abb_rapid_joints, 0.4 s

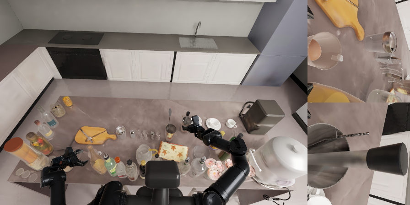R joints 86 -127 -55 -85 -99 1 -6, 638 -269 124, 76 33 -56, 39 -92 0, 103. L joints 29 50 41 -85 21 6 -81, 329 542 112, 53 -63 -57, -77 -64 -1, 92. Camera -115 47 1241, 67 -1 -74, 2 -100 3
T_ROB_R: MoveAbsJ [85.8,-127.5,-54.8,-85.0,-99.3,1.1,-6.2], vmax, fine, tool0;
T_ROB_R: g_MoveTo 103.1;
T_ROB_L: MoveAbsJ [29.3,50.1,40.7,-84.6,21.2,5.5,-81.2], vmax, fine, tool0;
T_ROB_L: g_MoveTo 92.4;

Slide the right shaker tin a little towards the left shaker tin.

T_ROB_R: MoveAbsJ [86.6,-128.8,-55.1,-83.2,-99.8,0.7,-5.7], vmax, fine, tool0;
T_ROB_R: g_MoveTo 103.2;
T_ROB_L: g_MoveTo 93.1;
